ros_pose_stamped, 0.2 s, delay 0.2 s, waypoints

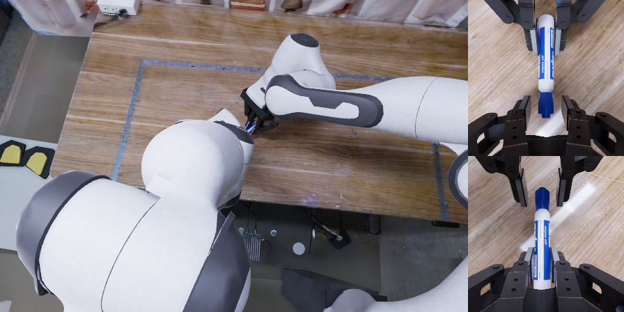R 518 84 68, -31 29 -90, 71 71 -1, 17. L 460 141 67, 32 -30 -90, -70 -72 -1, 34. Camera 148 108 934, 30 3 -95, 9 -100 0
right_pose: {position: {x: 0.5176, y: 0.0843, z: 0.0679}, orientation: {x: -0.374, y: -0.902, z: -0.078, w: 0.204}}
right_gripper: {position: 0.0168}
left_pose: {position: {x: 0.4599, y: 0.1408, z: 0.0669}, orientation: {x: 0.902, y: -0.368, z: 0.210, w: 0.080}}
left_gripper: {position: 0.0344}

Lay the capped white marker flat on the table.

right_pose: {position: {x: 0.5183, y: 0.0832, z: 0.0373}, orientation: {x: -0.375, y: -0.901, z: -0.079, w: 0.202}}
right_gripper: {position: 0.0000}
left_pose: {position: {x: 0.4434, y: 0.1575, z: 0.0874}, orientation: {x: 0.902, y: -0.368, z: 0.210, w: 0.079}}
left_gripper: {position: 0.0445}
